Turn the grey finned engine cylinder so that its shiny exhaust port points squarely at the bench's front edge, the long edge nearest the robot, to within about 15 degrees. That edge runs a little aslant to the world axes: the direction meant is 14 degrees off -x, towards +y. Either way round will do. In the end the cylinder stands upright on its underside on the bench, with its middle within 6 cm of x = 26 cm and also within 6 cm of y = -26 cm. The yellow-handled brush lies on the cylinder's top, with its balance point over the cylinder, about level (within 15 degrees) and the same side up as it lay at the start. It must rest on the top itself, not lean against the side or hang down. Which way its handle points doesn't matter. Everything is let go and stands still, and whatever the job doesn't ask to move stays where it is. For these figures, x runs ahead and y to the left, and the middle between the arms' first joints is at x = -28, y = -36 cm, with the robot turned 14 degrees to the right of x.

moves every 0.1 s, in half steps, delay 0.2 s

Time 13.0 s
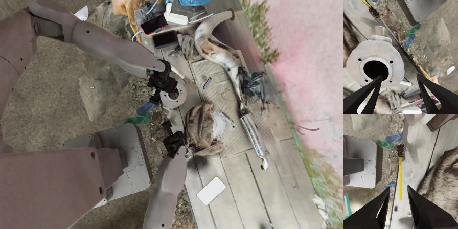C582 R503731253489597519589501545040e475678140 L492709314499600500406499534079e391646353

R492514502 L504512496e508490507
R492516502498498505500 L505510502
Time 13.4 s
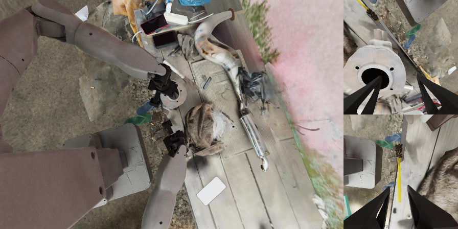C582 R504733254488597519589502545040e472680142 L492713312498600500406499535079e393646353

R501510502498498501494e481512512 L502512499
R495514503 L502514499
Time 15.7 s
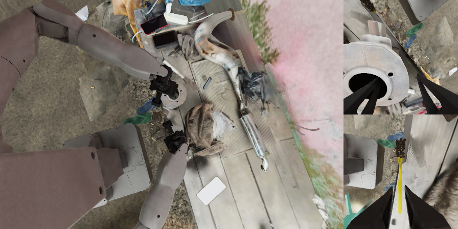C582 R504739254486597518588505546023e467683146 L493719314499600500406499534065e394646353

R503502501499500503483 L497500499501500502460
R508502503501500497491 L498500501501500502460
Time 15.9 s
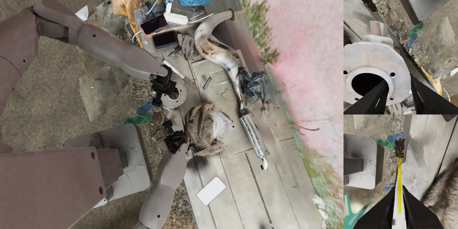C582 R503739254483597517588507547009e467683146 L493719313501600500406501534045e394647353

R508502503501500497491 L498500501500500500460
R508502503501500497491
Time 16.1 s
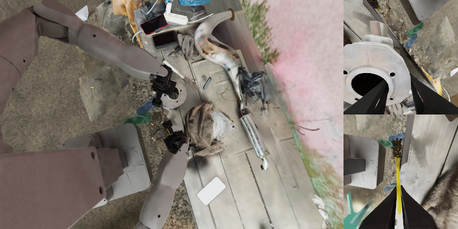C582 R503739254483597517588508547009e467683146 L493719313501600500406501534045e393647353

R508500503 L498486501
R508500503 L500472500
R508492503 L503472505501512502490
R507482501 L505468506501522502490
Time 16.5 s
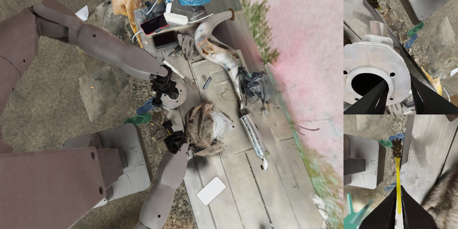C582 R503739254483597517588508547009e467683146 L493719313500600500406500535045e393646353

R506468499 L520472513499532498490
R507458496e506496495 L534476514500538496490
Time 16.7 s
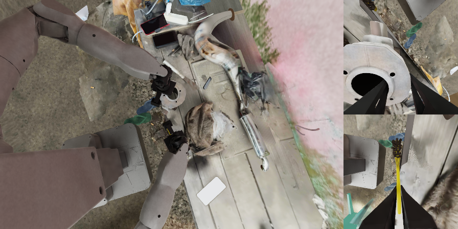C582 R503739254483597517588507547009e467683146 L492718314497600500409498541045e394646354

R510446497e513494494 L543476514499542494490
R507444496 L547476513499542494490
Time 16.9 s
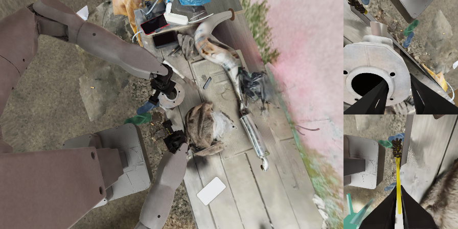C582 R503734254484597517588506547009e468683146 L493718316496600501417496556045e395644354

R508440494 L548476512499540494490
R511440495 L549476509497540495490
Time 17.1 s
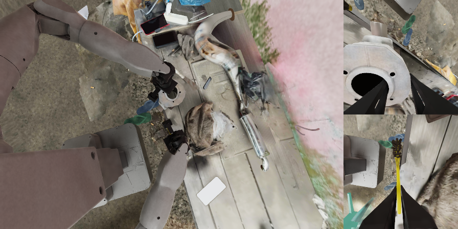C582 R503731254483597517588507547009e469682145 L494718318496600502424496565045e396644355

R512440496501498497491 L551476508497542495490
R513440498 L551476508497542495490
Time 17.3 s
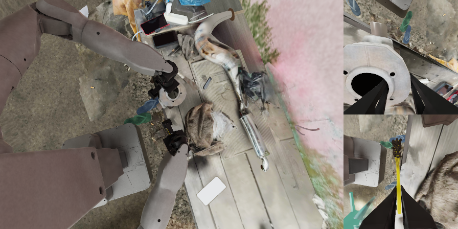C582 R503724254484597517588506547009e472680144 L498718320496600502438496578045e399644354

R513440498501496497491 L549482500496536493490
R513440500502494495491e547470490 L545486496496530493490
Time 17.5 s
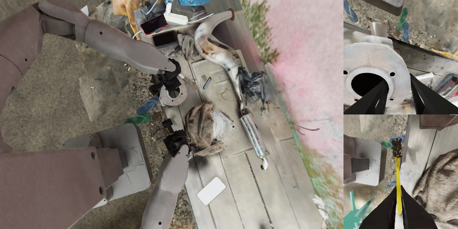C582 R504718254484597517587506548009e474679144 L501718321496600503450496586045e402644354

R517440503502492495491e552464492 L538488495497522495490e527486504
R524440504502492495491 L530492494497514495490e526482507
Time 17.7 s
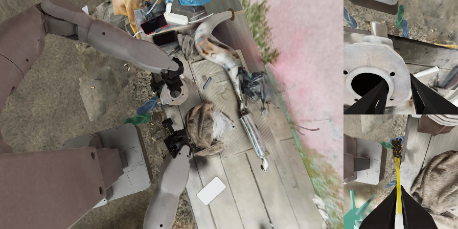C582 R504713254484597517586505551009e478676143 L503718321497600502459497591045e404644354

R531450509502492495491 L526490498497506495490
R522464513503490496491 L516496496
